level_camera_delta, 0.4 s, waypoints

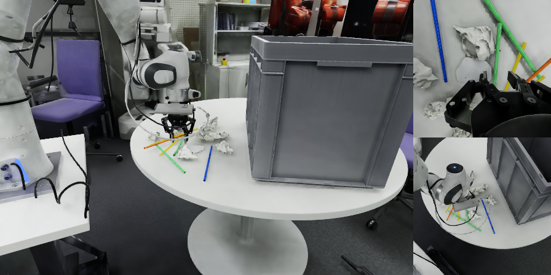R -110 416 904, -1 100 0, -99 -1 10, 47. Camera 458, 0 41 91, 100 0 0

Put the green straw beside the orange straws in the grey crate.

R501517501501500499483
